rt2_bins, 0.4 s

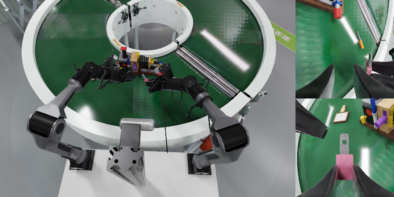R 327 -36 203, 37 76 -54, 72 -60 -35, 21. L 347 59 209, 32 -70 -64, -6 -68 73, 26. Camera -145 -39 921, 47 1 -88, 4 -100 1

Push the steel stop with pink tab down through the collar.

0 125 135 129 131 123 129 255 133 120 126 125 133 127 190
